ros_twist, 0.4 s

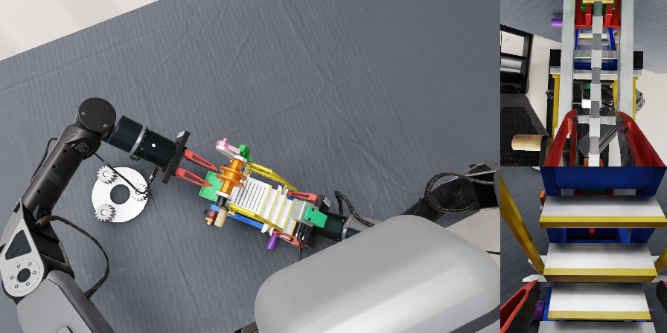R 264 -48 74, 64 58 -50, 68 -74 1, 87. L 399 76 186, -65 -59 -47, 67 -74 0, 24. Camera 217 68 923, 21 -10 -97, -44 -90 0

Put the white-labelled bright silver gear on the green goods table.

right_twist: {linear: {x: -0.002, y: -0.001, z: -0.018}, angular: {x: 0.00, y: 0.00, z: 0.00}}
right_gripper: {position: 0.088}
left_twist: {linear: {x: 0.000, y: 0.000, z: 0.000}, angular: {x: 0.00, y: 0.00, z: 0.00}}
left_gripper: {position: 0.024}
